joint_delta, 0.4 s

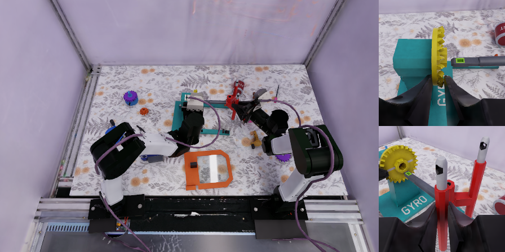R joints 6 96 25 74 -35 4, 384 -157 171, 74 67 8, 67 -74 -2, 14. L joints -58 106 53 40 -49 -9, 382 11 156, 99 -6 -12, -6 -100 0, 14. Camera -194 15 965, 51 2 -86, 1 -100 -1

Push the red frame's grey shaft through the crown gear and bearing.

R503499485537520498486 L500500500500500500486
